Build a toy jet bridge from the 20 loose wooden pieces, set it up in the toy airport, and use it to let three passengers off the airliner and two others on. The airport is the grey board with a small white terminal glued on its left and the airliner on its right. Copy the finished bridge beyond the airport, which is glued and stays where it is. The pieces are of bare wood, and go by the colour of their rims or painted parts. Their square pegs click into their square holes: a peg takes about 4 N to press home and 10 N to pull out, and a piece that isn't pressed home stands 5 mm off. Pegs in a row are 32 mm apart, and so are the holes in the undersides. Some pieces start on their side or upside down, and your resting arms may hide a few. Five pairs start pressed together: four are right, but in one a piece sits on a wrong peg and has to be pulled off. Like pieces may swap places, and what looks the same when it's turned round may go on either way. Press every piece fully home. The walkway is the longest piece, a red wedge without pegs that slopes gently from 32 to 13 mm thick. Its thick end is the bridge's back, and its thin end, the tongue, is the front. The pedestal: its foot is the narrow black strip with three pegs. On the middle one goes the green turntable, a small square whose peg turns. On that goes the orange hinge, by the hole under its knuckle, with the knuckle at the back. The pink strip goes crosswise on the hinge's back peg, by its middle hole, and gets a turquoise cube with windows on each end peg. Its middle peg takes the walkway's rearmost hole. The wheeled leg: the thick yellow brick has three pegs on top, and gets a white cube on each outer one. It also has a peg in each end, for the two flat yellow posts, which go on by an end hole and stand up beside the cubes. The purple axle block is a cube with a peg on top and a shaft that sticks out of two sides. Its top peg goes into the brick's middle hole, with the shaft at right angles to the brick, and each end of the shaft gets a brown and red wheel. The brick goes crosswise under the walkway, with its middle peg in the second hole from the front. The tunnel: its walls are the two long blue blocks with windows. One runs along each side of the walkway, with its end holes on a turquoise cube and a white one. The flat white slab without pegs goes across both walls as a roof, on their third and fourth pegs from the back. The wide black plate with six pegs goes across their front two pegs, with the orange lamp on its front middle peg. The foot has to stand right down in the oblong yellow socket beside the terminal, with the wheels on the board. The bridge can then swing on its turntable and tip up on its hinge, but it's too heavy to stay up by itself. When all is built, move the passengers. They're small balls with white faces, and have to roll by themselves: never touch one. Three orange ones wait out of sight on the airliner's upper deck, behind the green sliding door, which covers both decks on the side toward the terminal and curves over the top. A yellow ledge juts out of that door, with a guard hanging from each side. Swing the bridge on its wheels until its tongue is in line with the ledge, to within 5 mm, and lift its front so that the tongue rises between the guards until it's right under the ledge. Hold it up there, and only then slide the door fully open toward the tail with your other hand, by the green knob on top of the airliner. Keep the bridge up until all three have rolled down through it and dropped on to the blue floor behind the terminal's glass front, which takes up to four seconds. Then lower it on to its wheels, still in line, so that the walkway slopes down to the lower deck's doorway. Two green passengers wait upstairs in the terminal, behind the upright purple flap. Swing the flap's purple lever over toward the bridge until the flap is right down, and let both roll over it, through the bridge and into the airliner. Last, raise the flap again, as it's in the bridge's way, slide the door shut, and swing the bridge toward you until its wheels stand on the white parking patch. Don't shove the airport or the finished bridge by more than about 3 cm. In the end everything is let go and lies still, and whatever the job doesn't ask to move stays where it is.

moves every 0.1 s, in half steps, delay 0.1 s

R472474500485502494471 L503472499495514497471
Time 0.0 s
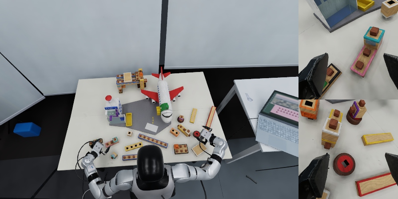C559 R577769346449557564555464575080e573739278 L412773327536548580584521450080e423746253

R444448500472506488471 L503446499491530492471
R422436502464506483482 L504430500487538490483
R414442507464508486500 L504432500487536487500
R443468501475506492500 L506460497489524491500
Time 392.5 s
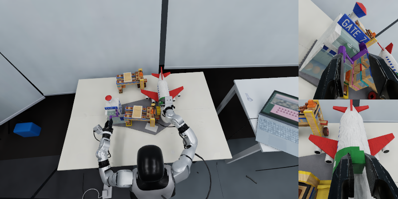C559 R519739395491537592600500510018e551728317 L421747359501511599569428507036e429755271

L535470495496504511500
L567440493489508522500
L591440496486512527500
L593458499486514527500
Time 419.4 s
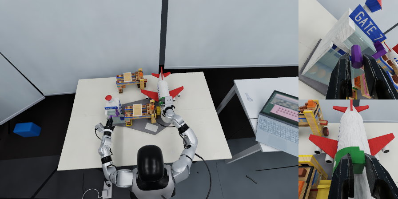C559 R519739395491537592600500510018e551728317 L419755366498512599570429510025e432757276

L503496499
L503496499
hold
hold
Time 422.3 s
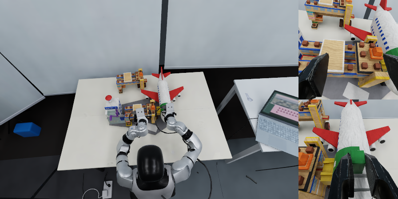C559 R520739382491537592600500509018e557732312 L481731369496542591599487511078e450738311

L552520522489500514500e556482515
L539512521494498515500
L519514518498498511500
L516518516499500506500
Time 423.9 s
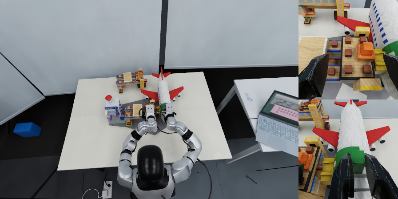C559 R520739382491537592600500509018e557732312 L491740376492549587599497511078e459735313

L502496501
L502496501
hold
hold
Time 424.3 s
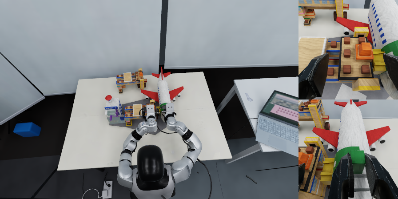C559 R520739382491537592600500509018e557732312 L491740377492548587599497510079e460735313

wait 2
L502518513
L504536525
L501548531
L497550528
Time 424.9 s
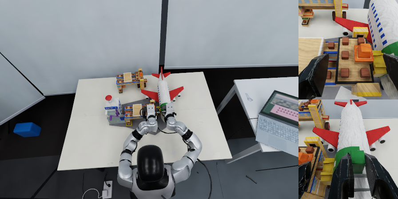C559 R520739382491537592600500509018e557732312 L492743379493548588599497510079e460735313

L495540520
L498532515
L498520508
L498512503
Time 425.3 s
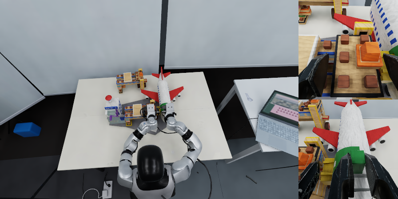C559 R520739382491537592600500509018e557732312 L492749383492548588599497510079e461736313

L497506501
L498506499
L498504499500500500471
L498504499500500500471
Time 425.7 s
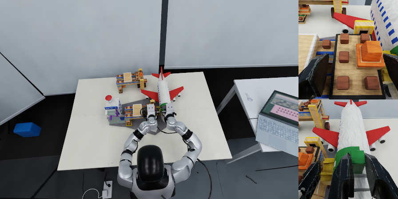C559 R520739382491537592600500509018e557732312 L492750383492548587599497511073e461736313

L500500500500500500482
L498500499500500500488
L500500500500500500488
L500500500500502500488
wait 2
R500500500
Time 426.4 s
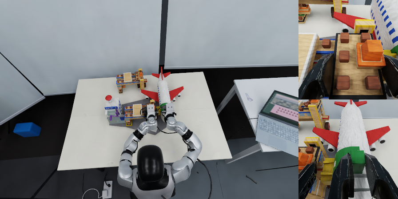C559 R520739382491537592600500509018e557732312 L492750383493548587599497510063e461737313

R498500499
R498502499500500500521
R500502500500500500521
R500502500498500499516
R500504500
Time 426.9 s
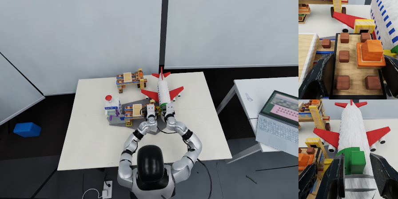C559 R520738382491537593600500510036e557732312 L492750383493548587599497510063e461737313

R500504500
hold
hold
R501484487 L500500488500506500490
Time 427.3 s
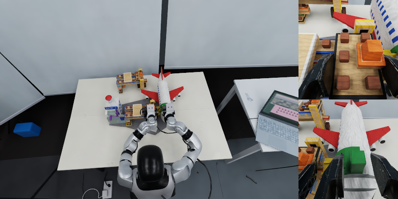C559 R520739382491537592600500510037e558732312 L492750383493548587599497510063e460737313

R501466475 L502500478502514501490
R505460449501490503500 L501500470502518501490
R510464432501484505500 L502500469499520502490
R516492421500476507500e552512443 L501500470499518502490
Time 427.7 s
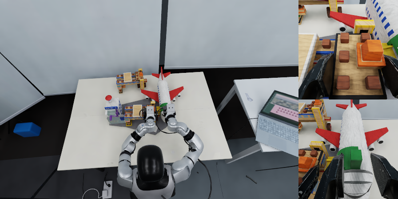C559 R521734377489538592599500512037e560730310 L492750379500547588600497502063e457739311

R512510421499470509500e552520428 L500500472499518502490
R512512437500474507500 L500500477500514500490
R520504440505478503500 L499500478499514502490
R522512436503478499500 L499500478499514502490
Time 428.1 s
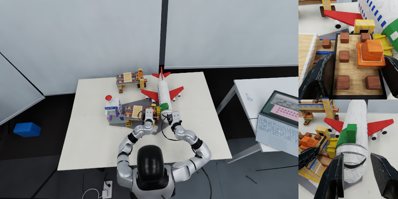C559 R525738364475540588597505525037e569732298 L492750375509547588600497492063e452741310

R525512438504480498500 L498500480499512502490
R526504441506482497500 L497500477500512500490
R529508438504482493500 L497500477500514500490
R531512439502484492500 L499500478499514502490
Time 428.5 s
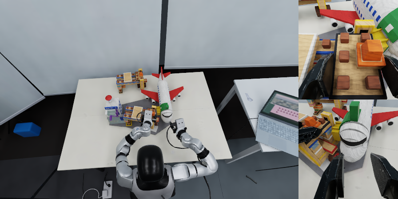C559 R529743353465542584593506536037e574733283 L492750371516547587599497484063e448742308

R528508449502486489500 L497500482499512502490
R524510456501490491500 L498500485499510502490
R521514461499492490500 L498500485500508500490
R519516467498494492500 L497500489500506500490
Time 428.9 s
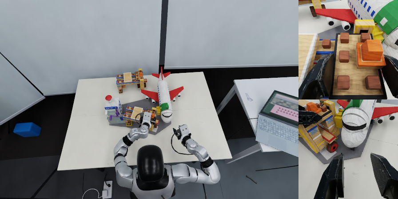C559 R534745344460543581590502543037e575735272 L491750368522547585597497477063e445742307

R516514472496494491500 L499500490498506499490
R513514478495496492500 L500500493
R511514481496498495500 L499500495
R507514488 L497500489500506500490
